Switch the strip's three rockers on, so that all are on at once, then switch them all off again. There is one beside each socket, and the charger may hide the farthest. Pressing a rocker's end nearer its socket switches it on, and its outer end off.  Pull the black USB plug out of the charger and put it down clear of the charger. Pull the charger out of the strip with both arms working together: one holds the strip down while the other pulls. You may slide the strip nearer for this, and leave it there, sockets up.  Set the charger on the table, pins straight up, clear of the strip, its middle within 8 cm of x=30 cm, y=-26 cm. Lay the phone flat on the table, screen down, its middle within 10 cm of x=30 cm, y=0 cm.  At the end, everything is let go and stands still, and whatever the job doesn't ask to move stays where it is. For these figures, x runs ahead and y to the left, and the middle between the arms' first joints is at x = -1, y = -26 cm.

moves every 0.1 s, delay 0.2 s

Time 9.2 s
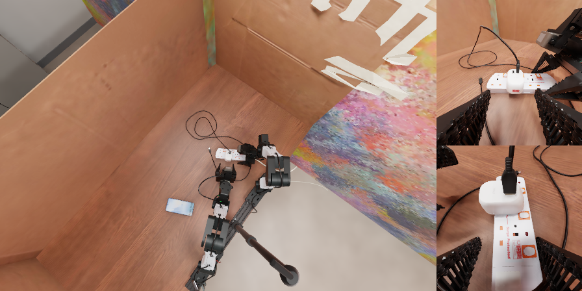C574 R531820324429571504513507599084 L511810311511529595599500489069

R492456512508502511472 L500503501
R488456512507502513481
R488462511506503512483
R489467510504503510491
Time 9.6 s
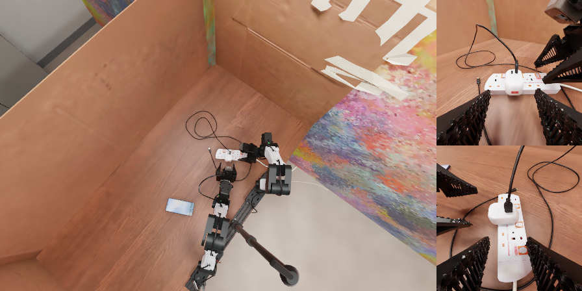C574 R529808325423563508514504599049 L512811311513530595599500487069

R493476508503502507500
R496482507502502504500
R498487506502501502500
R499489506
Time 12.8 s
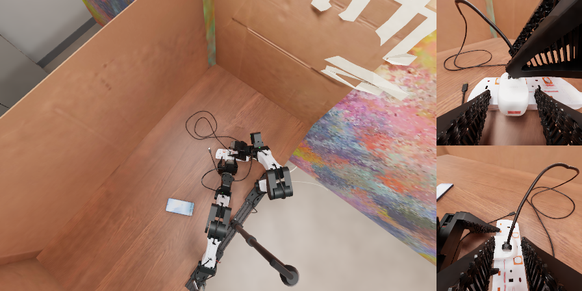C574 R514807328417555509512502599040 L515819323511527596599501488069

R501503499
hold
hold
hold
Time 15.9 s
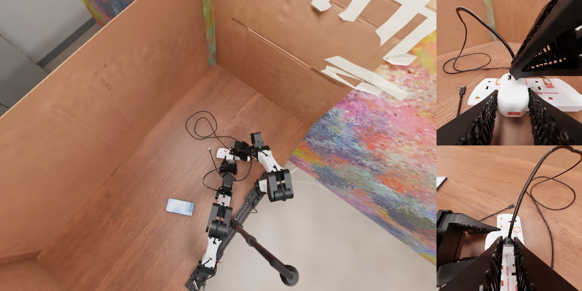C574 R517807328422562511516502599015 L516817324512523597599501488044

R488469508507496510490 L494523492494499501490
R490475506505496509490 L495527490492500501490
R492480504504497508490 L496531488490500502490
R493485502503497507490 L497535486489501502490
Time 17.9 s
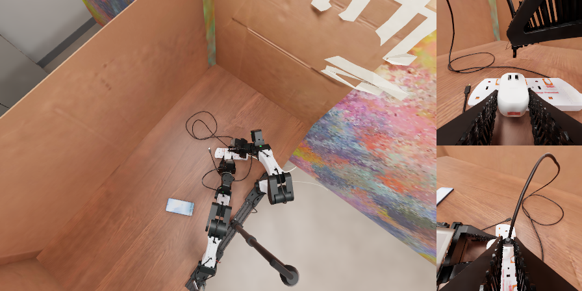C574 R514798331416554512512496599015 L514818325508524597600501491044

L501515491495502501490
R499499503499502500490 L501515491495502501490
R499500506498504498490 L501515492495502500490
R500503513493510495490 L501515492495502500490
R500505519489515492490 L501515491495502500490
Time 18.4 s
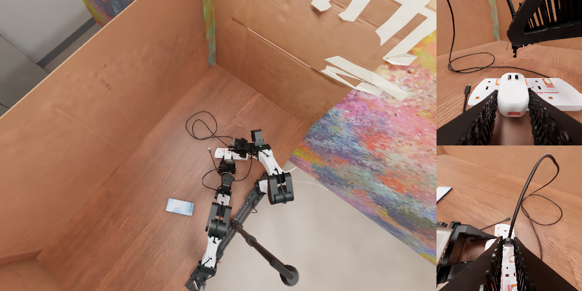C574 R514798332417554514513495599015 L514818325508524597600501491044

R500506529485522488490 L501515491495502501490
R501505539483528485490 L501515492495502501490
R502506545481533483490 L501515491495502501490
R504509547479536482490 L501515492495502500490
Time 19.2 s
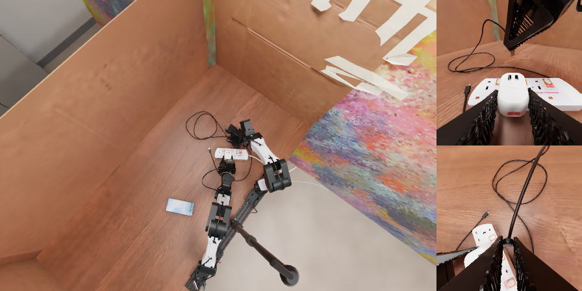C574 R514805350448583520558518579015 L514818325508524597600501491044

R506507548483539480490 L501515491495502501490
R505507548484539480490 L501515492495502500490
R504508546486537480490 L501515492495502500490
R503509544488535481490 L501515491495502500490
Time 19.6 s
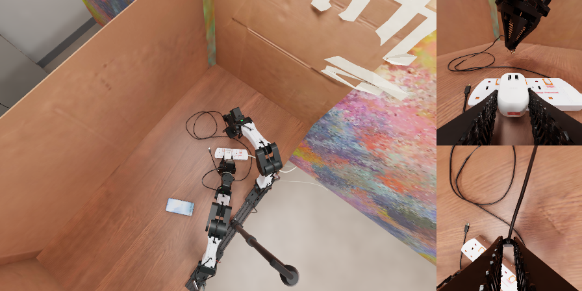C574 R515809362474596511585517550015 L514818325508524597600501491044

R503512537491530484490 L501515491495502501490
R503515531494526487490 L501515491495502501490
R502519522496519490490 L501515492495502501490
R502522516499513493490 L501515492495502500490
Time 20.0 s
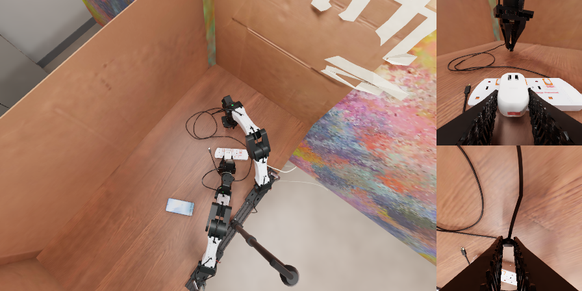C574 R516814374493600500597507521015 L514818325508524597600501491044

R502522509500508495490 L501515492495502500490
R502520505500505496490 L501515491495502500490
R502517504501504497490 L501515492495502501490
R502516501500503497490 L501515491495502501490
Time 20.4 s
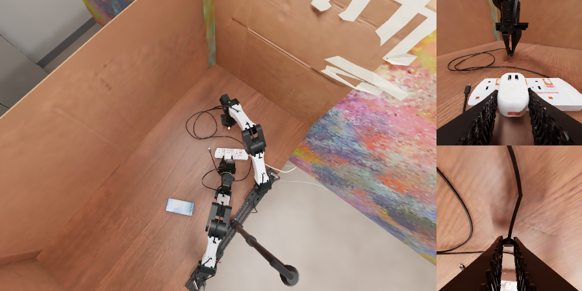C574 R516821376497600498599504512015 L514818325508524597600501491044

R503513499499502497490 L501514492495502501490
R503510499499502497490 L501515492495502500490
R503509499499502497526 L501515492495502500490
R503508499500502497526 L501515492495502500490
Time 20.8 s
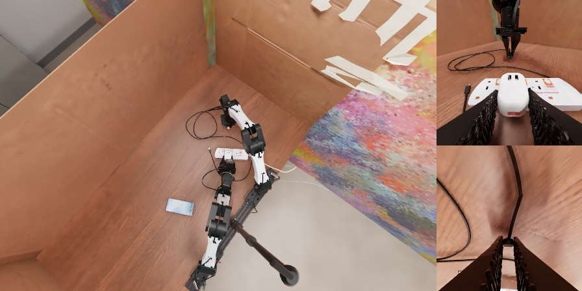C574 R516823377497600498599504512015 L514818325508524597600501491044

R503508499500502497518 L501514491495502501490
R503507499499502497500 L501515492495502501490
R502505500 L501515492495502501490
R501504500 L501515491495502500490
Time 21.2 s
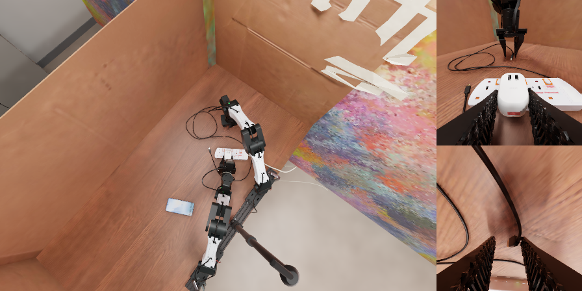C574 R517824377498600498599502511039 L514818325508524597600501491044

L501515491495502500490
R499498501 L501515492495502500490
R499496501 L501515492495502501490
R499494501 L501515492495502501490
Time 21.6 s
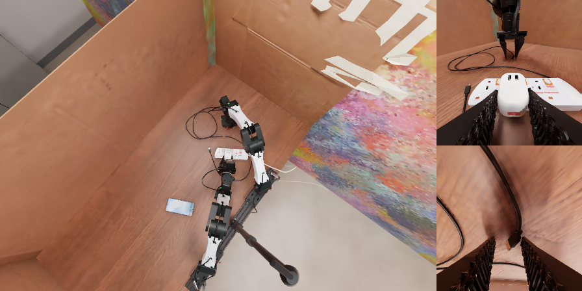C574 R517825376499600497600501510039 L514818325508524597600501491044

R499487502 L501515491495502501490
R499480502 L501515491495502500490
R501474495504499501500 L501515492495502500490
R504470489506498502500 L501515492495502500490
R511466473508496503486 L501515491495502501490
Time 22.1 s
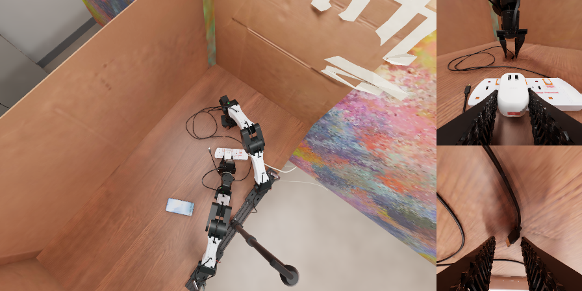C574 R517824375500600496600500510039 L514818325508524597600501491044

R515464466511495505486 L501514492495502501490
R522470452512493504479 L501515491495502501490
R525478444513491504486 L501515491495502500490
R526484438512490503481 L501515492495502500490
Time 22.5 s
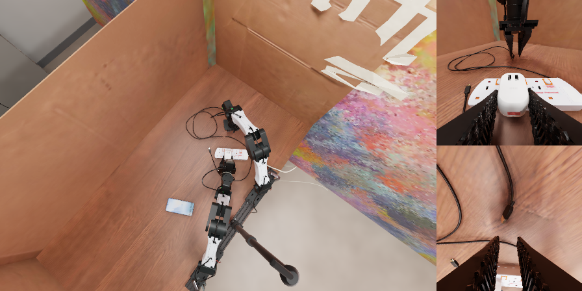C574 R522817364498600504599502512019 L514818325508524597600501491044

R527487439512490503487 L501515491495502500490
R523492447510491503500 L501515491495502501490
R521496453507491502500 L501515492495502501490
R515502465504493500500 L501515492495502501490
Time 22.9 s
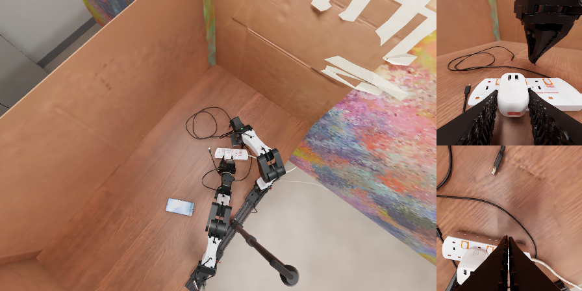C574 R531814342494599515598503519000 L514818325508524597600501491044

R511505474501494499500 L501514492495502500490
R506507486500495499500 L501514492495502500490
R503507492499496499500 L501514492495502500490
R501503497500496500500 L501515491495502501490
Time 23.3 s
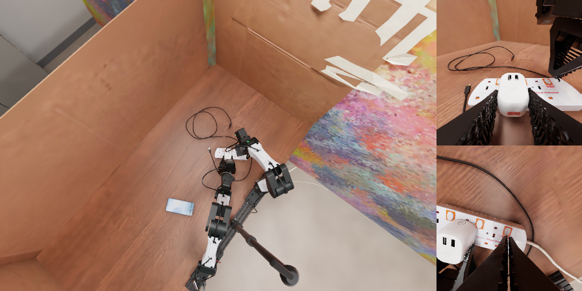C574 R535816332494599515597502523000 L514818325508524597600501491044

R501502498500497500500 L501515492495502501490
R501502498 L501515492495502501490
R501502498 L501515491495502500490
R501502498 L501514492495502500490
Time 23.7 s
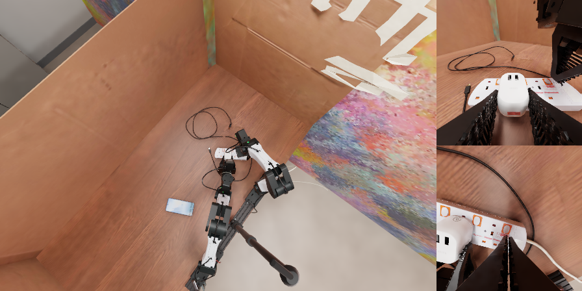C574 R535816331494599515597502524000 L514818325508524597600501491044

R501502498 L501515491495502500490
L501515492495502501490
L501515492495502501490
L501515491495502501490
L501514492495502500490
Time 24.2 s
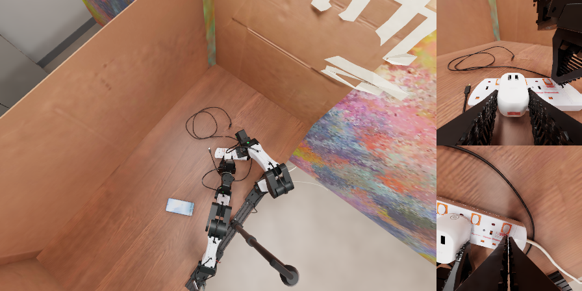C574 R536817331495599514597502526000 L514818325508524597600501491044

L501515492495502500490
L501515491495502500490
R499498501 L501514491495502501490
R499498501 L501515491495502501490
L501515491495502501490
L501515491495502500490
L501515492495502500490
L501515491495502500490
R498500502 L501515491495502501490
R497501505500499500500 L501515491495502501490
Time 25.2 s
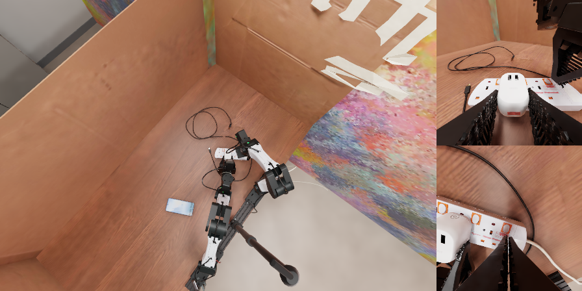C574 R536817331494599514596502526000 L514818325508524597600501491044

R496504507499499499500 L501515492495502501490
R495507508497498499500 L501515492495502500490
R497511506495498498500 L501514492495502500490
R498513503494499498500 L501514492495502500490
R499511501495499498500 L501515492495502501490
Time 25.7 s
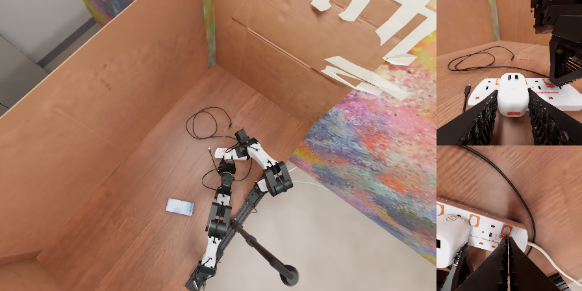C574 R535819331496599511596501527000 L514818325508524597600501491044

R499510500495499498500 L501514492495502501490
R498504503498500500500 L501515491495502501490
R497497505502500501500 L501515491495502500490
R489491507505499503500 L501515492495502500490
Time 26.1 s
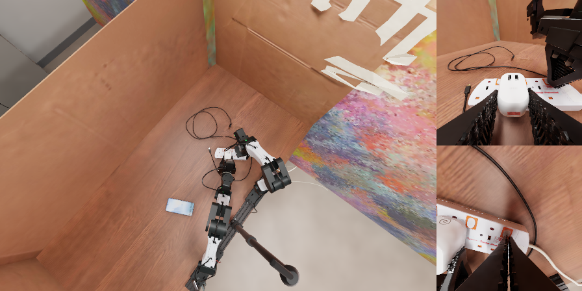C574 R535820331497600509596500528000 L514818325508524597600501491044

R481486510507499504500 L501515492495502500490
R476487508505499503500 L501515491495502500490
R475490508503500502500 L501514492495502501490
R477493508 L501515491495502501490
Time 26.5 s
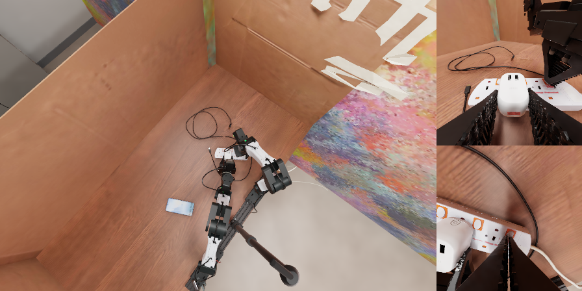C574 R532818332494599513595501531000 L514818325508524597600501491044

R482498505500502501500 L501514492495502500490
R486500504 L501515492495502500490
R488500504 L501515492495502500490
R490500504 L501515492495502501490
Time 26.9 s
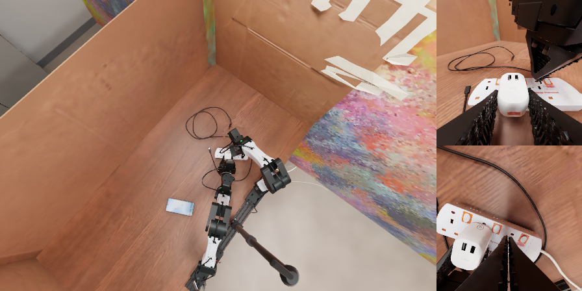C574 R526817333492599514595503532000 L514818325508524597600501491044

R491500504 L501515491495502501490
R490500505500501500500 L501514492495502500490
R488499505 L501515492495502500490
R490500505 L501515492495502500490
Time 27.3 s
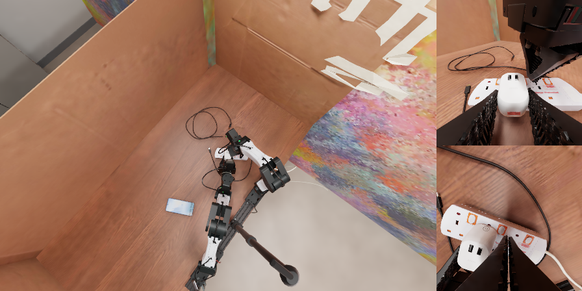C574 R524817333492599514595503532000 L514818325508524597600501491044

R492500505 L502514491495502501490
R495500505 L501515492495502501490
R495499505 L501515492495502500490
R495499505 L501515492495502500490
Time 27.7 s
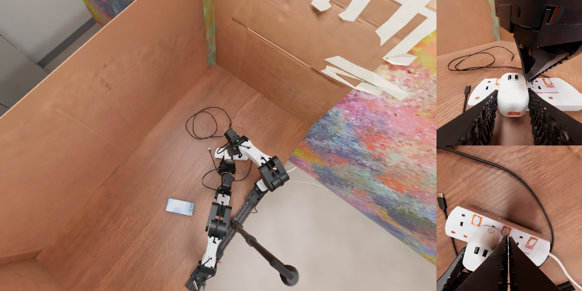C574 R522817333492599514594503533000 L514818325508524597600501491044

R496500504 L501515492495502500490
R498500503 L501514492495502501490
R499500502 L501515491495502501490
L501514492495502500490
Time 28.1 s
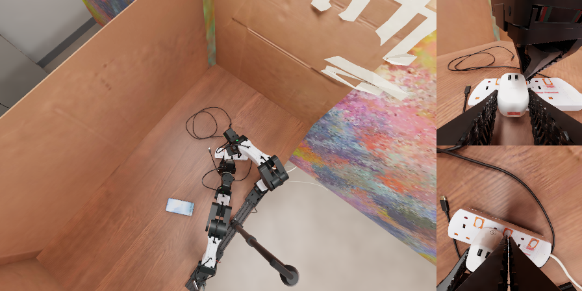C574 R521817334492599514595503532000 L514818325508524597600501491044

L501515492495502500490
L501515492495502500490
L501515492495502501490
R501503499499500498500 L501515491495502501490
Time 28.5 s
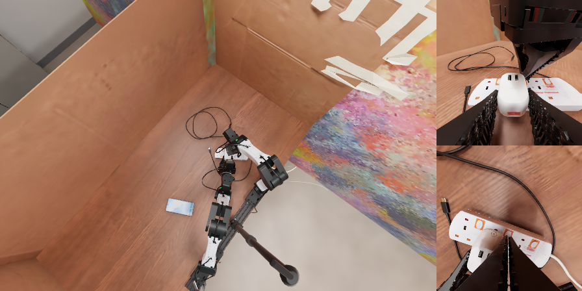C574 R521816335492599514595503531000 L514818325508524597600501491044

R500505498498499498500 L501515492495502500490
R501510496496499497500 L501515492495502500490
R503514494494499496500 L501515492495502500490
R504516493494500495500 L501515491495502501490
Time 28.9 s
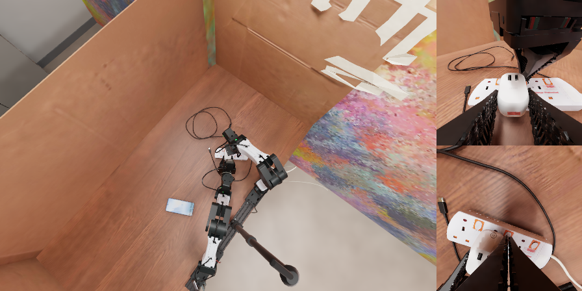C574 R521818335494599513595502532000 L514818325508524597600501491044

R505515492494500495500 L501515492495502501490
R504512493495500497500 L501514492495502500490
R504510493496500498500 L501515492495502500490
R502501497500500501500 L501515492495502500490
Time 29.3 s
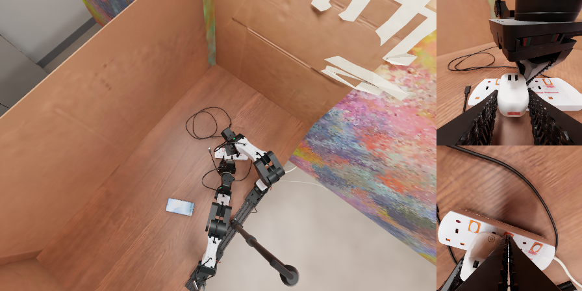C574 R521820334497600509595500532000 L514818325508524597600501491044

R500492502503500503500 L501515492495502501490
R497490506504504503500 L501514492495502501490
R494488511504508504500 L501514492495502500490
R490490510503516504500 L501514492495502500490
R486492507502522503500 L501515492495502500490
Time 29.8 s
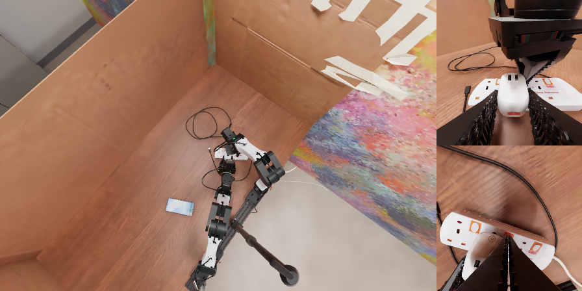C574 R520819335496599511596501529000 L514818325508524597600501491044

R486497502500526502500 L501515492495502500490
R487501499499529501500 L501515491495502501490
R488501499498531500500 L501515492495502501490
R489501498498532500500 L501515491495502500490
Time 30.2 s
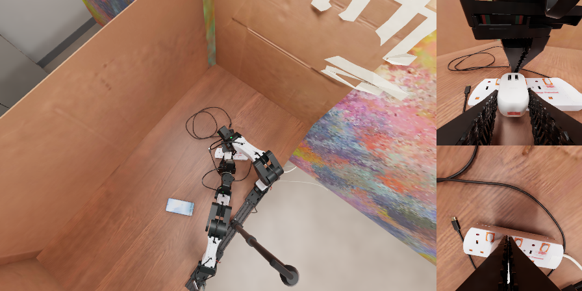C574 R514816338495599515600504508000 L514818325508524597600501491044

R488500500499532501500 L501514492495502500490
R489500499499531501500 L501515492495502500490
R494501499499523500500 L501514492495502501490
R496501498499520500500 L501515491495502501490
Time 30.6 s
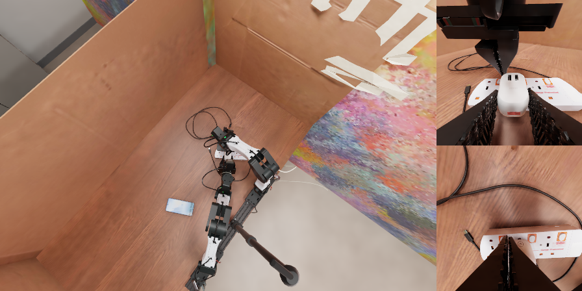C574 R509816338499599514598504479000 L514818325508524597600501491044

R497501497499518499500 L501514492495502500490
R495501497500518499500 L501515492495502500490
R497501497500514499500 L501515492495502500490
R500501495500510499500 L501515491495502500490
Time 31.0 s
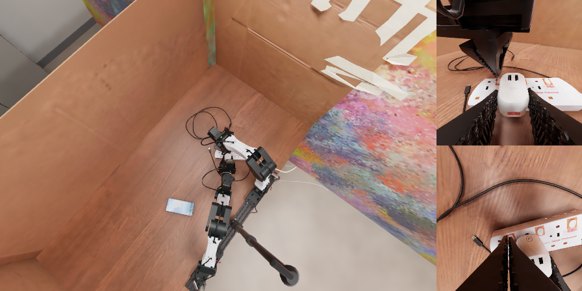C574 R506817338501599514592505462000 L514818325508524597600501491044

R502501493499507499500 L501515491495502501490
R502501492499505499500 L501515491495502501490
R504501493499504499500 L501515492495502500490
R505501495 L501515491495502500490
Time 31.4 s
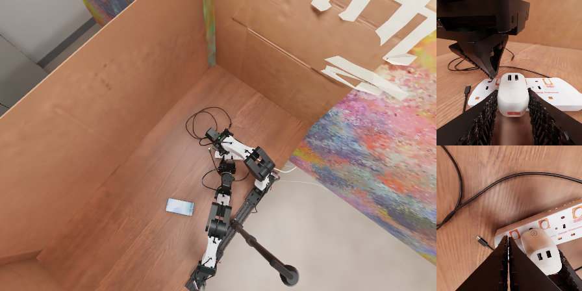C574 R505817336501599514589505454000 L514818325508524597600501491044

R506501496 L501515491495502500490
R506501496 L501515492495502501490
R506501496 L501515492495502501490
R506501495 L501515492495502500490
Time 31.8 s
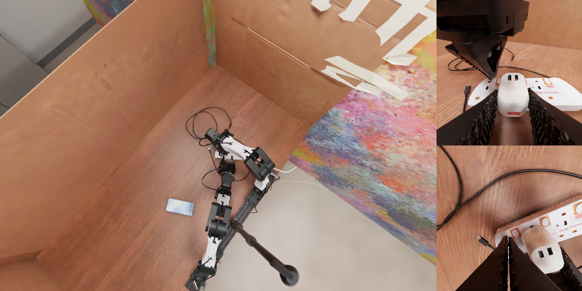C574 R505817336501599514588506452000 L514818325508524597600501491044

R505501496 L501515491495502500490
R504501496 L501515492495502500490
R504500497 L501515491495502501490
R502500498 L501515492495502501490
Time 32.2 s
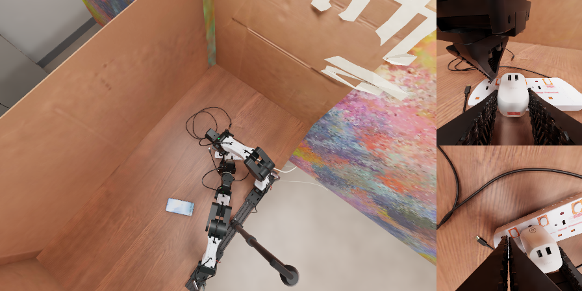C574 R505817336502599513588504452000 L514818325508524597600501491044

L501515492495502500490
R500498500 L501515492495502500490
R500498500 L501515491495502500490
L501515492495502501490
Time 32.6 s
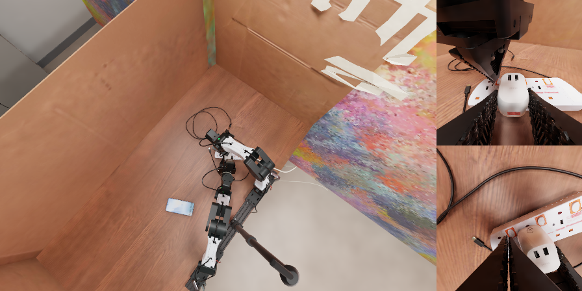C574 R506817335503599513588503452000 L514818325508524597600501491044

L501515492495502501490
L501515492495502500490
L501515492495502500490
R501502500 L501515492495502500490
R502504499499500499500 L501515492495502501490
R504509497498500498500 L501514492495502501490
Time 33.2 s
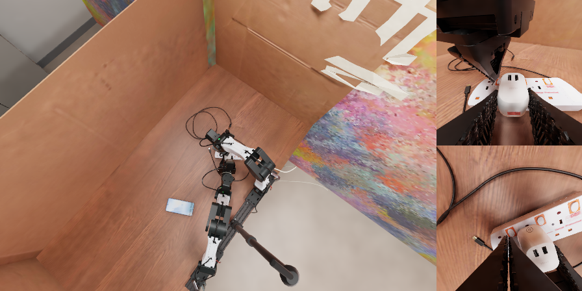C574 R506817335503599513588504452000 L514818325508524597600501491044

R505513497497500497500 L501515492495502500490
R506518495496500495500 L501515492495502500490
R506522495494500494500 L501514492495502500490
R506523495494500494500 L501514492495502500490
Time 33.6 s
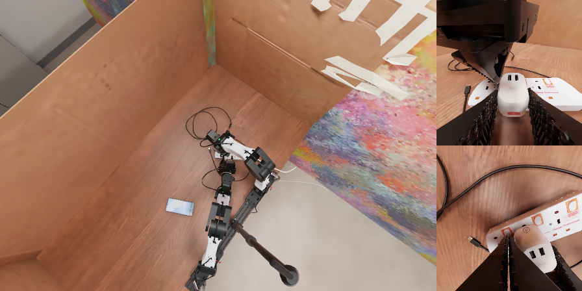C574 R507818334504599511588502452000 L514818325508524597600501491044

R505519496495500495500 L501514492495502501490
R503510498498500497500 L501515492495502500490
R501503500499500499500 L501514492495502500490
R499496503499499503500 L501515491495502500490
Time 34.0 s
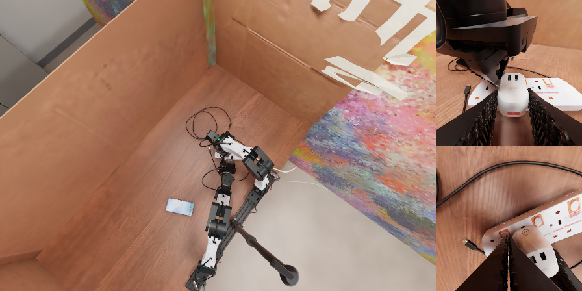C574 R508820333506599510588499452000 L514818325508524597600501491044

R496489506498497506500 L501515492495502500490
R496489507492493509500 L501514492495502501490
R496491508485490511500 L501514492495502501490
R493493509485489511500 L501515492495502500490
R491498507486488511500 L501515492495502500490
R491504502489490508500 L501515492495502500490
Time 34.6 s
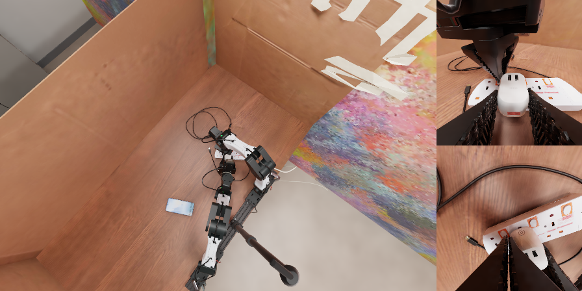C574 R509816335499600501590501456000 L514818325508524597600501491044

R491504502492493506500 L501514491495502500490
R492503502495496504500 L501515492495502500490
R493502504497498504500 L501515492495502501490
R494503504497498503500 L501515491495502501490
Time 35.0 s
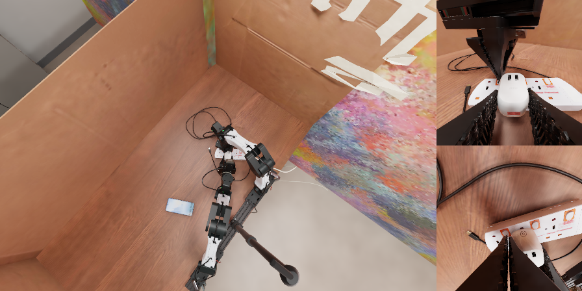C574 R508816335496600494592502462000 L514818325508524597600501491044

R495503504497499503500 L501515492495502500490
R496502503498499502500 L501514492495502500490
R497501502 L501514492495502500490
R498500501 L501515492495502500490
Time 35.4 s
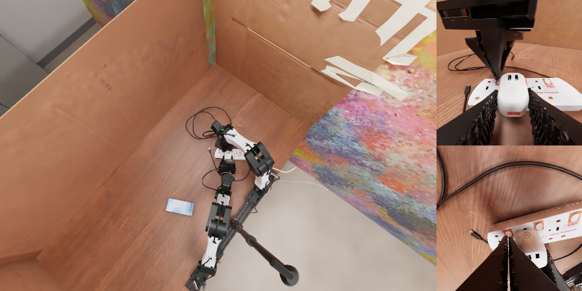C574 R508817336494599492593503463000 L514818325508524597600501491044

L501515492495502500490
L501514492495502500490
L501515492495502500490
R501503500 L501515492495502501490
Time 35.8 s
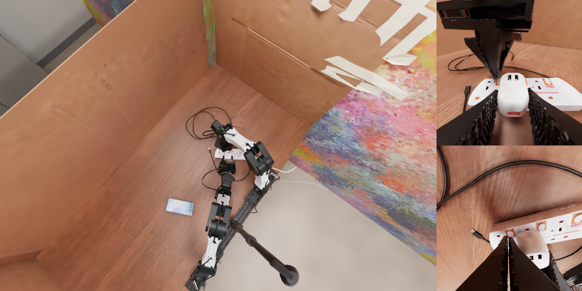C574 R507817336493599491593504463000 L514818325508524597600501491044

R502506500499501499500 L501515492495502500490
R504511498497501498500 L501515491495502500490
R505516496496500497500 L501515491495502500490
R504518495495500496500 L501515492495502500490
R505518493495500496500 L501515492495502500490
R504515493496500496500 L501515492495502500490
